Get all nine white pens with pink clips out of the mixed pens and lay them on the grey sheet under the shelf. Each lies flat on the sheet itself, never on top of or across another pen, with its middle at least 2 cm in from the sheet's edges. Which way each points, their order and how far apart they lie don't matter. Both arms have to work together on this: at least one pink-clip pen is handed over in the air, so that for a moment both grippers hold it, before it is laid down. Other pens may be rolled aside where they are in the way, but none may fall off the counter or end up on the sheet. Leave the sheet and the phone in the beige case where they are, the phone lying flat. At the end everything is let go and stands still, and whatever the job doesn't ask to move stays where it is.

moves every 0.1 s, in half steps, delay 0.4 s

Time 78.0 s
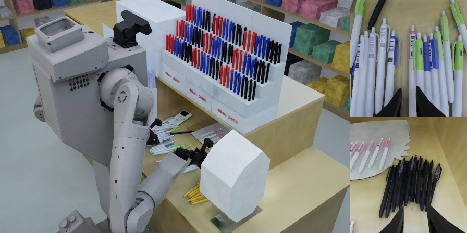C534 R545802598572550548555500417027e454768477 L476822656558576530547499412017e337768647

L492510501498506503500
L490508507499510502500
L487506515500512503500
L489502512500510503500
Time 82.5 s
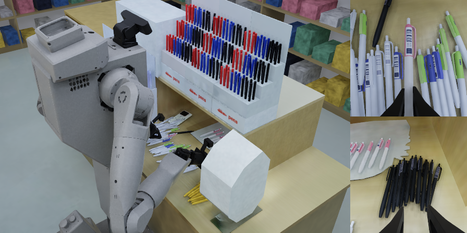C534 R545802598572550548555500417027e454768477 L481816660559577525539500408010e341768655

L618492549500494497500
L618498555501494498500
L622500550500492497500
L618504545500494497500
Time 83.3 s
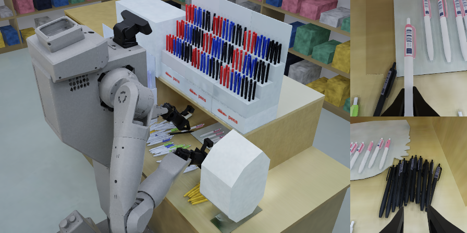C534 R545802598572550548555500417027e454768477 L521815678557576531548500412010e381784656

L525534513
L508522496497500500507
L502510494497500500507e501494516
L501502498498500499506e498494516
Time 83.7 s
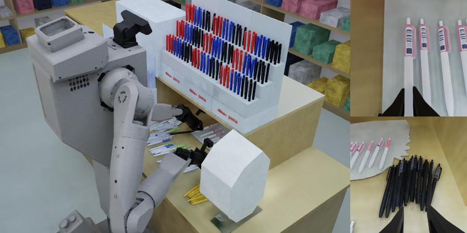C534 R545802598572550548555500417027e454768477 L537821685557576533550500413010e397784661

hold
L499498512
L500498507
hold
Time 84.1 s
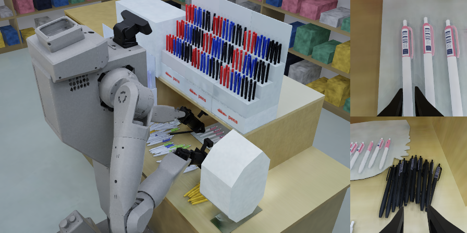C534 R545802598572550548555500417027e454768477 L539825684556576532550499414014e400784661

hold
hold
L499474494
L497448490
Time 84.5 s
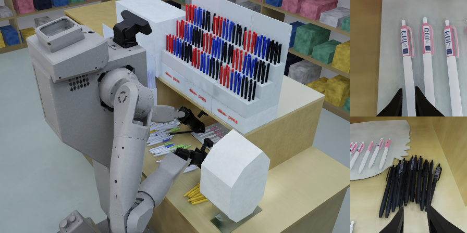C534 R545802598572550548555500417027e454768477 L539825685556576532550499414015e400784663

L490426463500508500540
L482424437500516500540
L472446410498522499540e467496511
L465472399499522502534e463496510
L466492425500520503523
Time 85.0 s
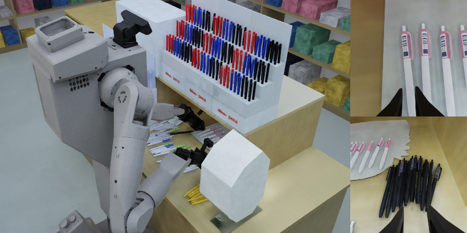C534 R545802598572550548555500417027e454768477 L539820685556576533550500414015e400784663

L475498447500518503510
L488498476502510501500
L495498496e496492519
Le501494516
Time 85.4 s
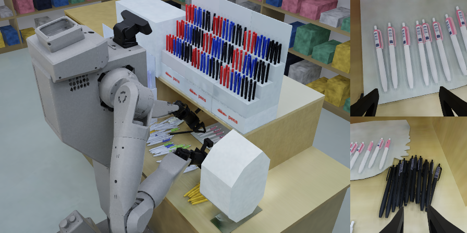C534 R545802598572550548555500417027e454768477 L534808667561576523537498407075e395783664

hold
hold
hold
hold
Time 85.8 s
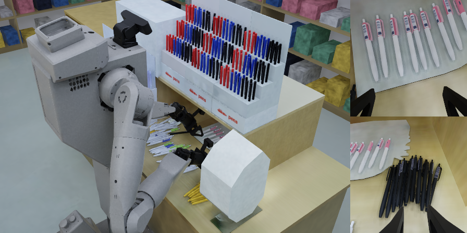C534 R545802598572550548555500417027e454768477 L532808662562576520532499405080e392783666

hold
hold
hold
hold
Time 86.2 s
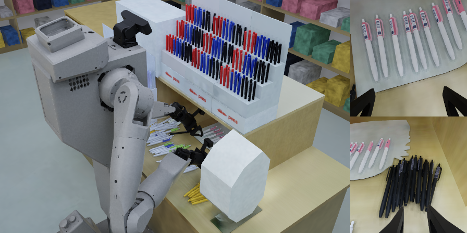C534 R545802598572550548555500417027e454768477 L532808662561576520531499405080e392782667

hold
hold
hold
hold
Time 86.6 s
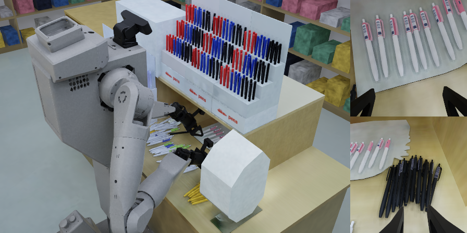C534 R545802598572550548555500417027e454768477 L532808662561576520532500405080e392782667

hold
hold
hold
hold
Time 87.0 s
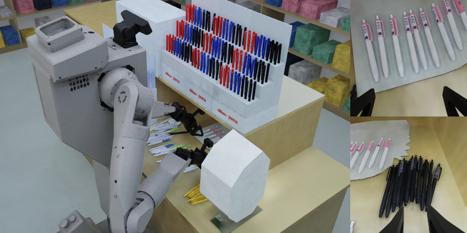C534 R545802598572550548555500417027e454768477 L532808662562576520532500405080e392782667

done
